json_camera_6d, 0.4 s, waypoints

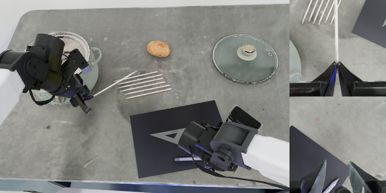R 238 115 611, 48 -2 88, 71 60 -38, 31. L -157 -1 657, 39 24 89, 57 69 -44, 3. Camera 720, -7 -49 -87
{"right": {"position": [0.238, 0.115, 0.611], "rotation": [0.520, -0.800, -0.299, 0.706, 0.600, -0.376], "gripper": 0.031}, "left": {"position": [-0.157, -0.001, 0.657], "rotation": [0.720, -0.681, -0.130, 0.575, 0.692, -0.437], "gripper": 0.003}}

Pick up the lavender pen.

{"right": {"position": [0.164, 0.138, 0.624], "rotation": [0.811, -0.490, -0.318, 0.300, 0.816, -0.494], "gripper": 0.030}, "left": {"position": [-0.281, -0.066, 0.681], "rotation": [0.426, -0.903, 0.045, 0.869, 0.395, -0.296], "gripper": 0.000}}
